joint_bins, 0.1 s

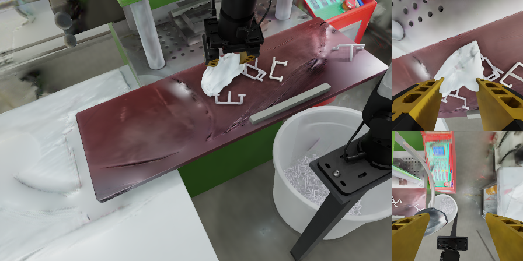R joints -12 76 98 -84 -7 -11, 272 -241 389, 49 2 -87, 1 -100 -1, 94. L joints 24 93 56 -39 5 41, 300 322 125, 26 2 -97, -29 -95 -10, 48. Camera -112 535 520, 57 -16 -81, -41 -90 -11

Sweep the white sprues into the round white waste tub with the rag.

128 128 128 128 128 128 255 128 128 128 128 128 128 18
